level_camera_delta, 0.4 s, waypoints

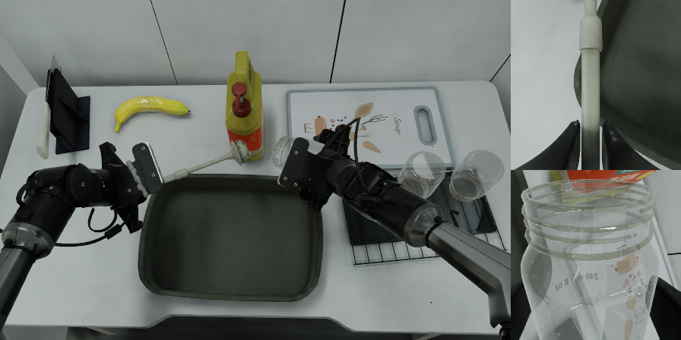R 72 698 376, -26 74 62, 35 -53 78, 77. L -236 693 328, 20 89 41, 36 32 -88, 15. Camera 869, -4 89 46, 100 5 0

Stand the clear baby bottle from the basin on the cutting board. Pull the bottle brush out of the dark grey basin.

R503485542508517539478 L499500519503498500485
